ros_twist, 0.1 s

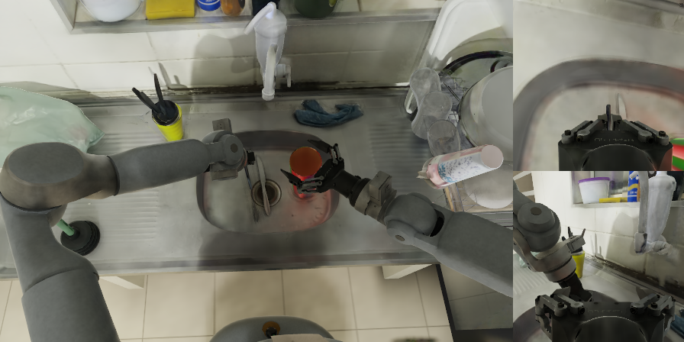R 495 -48 166, 66 71 -25, 74 -68 -1, 102. L 574 74 -30, 37 -16 -91, 7 -98 20, 7. Camera 100 56 955, 41 -1 -91, -4 -100 0

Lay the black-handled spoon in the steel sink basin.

right_twist: {linear: {x: -0.004, y: -0.005, z: 0.003}, angular: {x: 0.00, y: 0.00, z: 0.00}}
right_gripper: {position: 0.102}
left_twist: {linear: {x: 0.015, y: 0.003, z: -0.112}, angular: {x: -0.70, y: 0.00, z: 0.02}}
left_gripper: {position: 0.000}
